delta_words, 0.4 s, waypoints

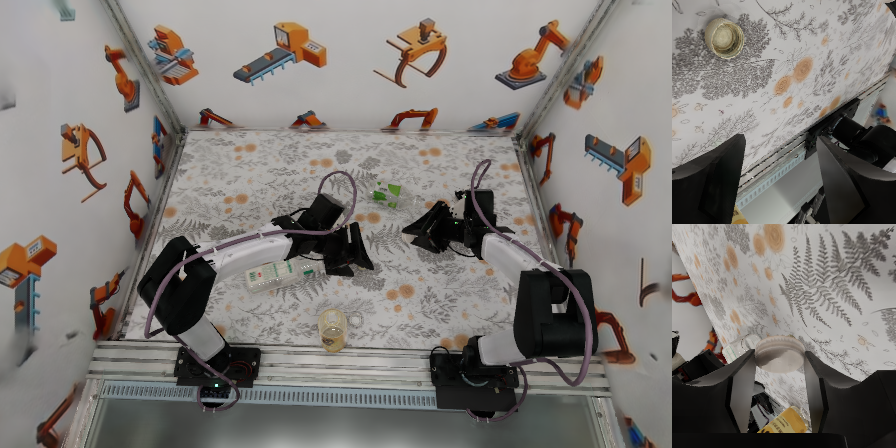R 189 851 448, -60 63 49, 55 77 -31, 39. L 48 845 352, 66 75 10, 75 -66 4, 60. Camera 942, -1 87 49, 100 1 0

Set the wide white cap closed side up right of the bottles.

R right 30 down 14 near 17 tipnear 30 cw 27 tipright 6 close 4 L left 25 down 21 near 72 tipaway 3 cw 19 tipleft 30 open 1
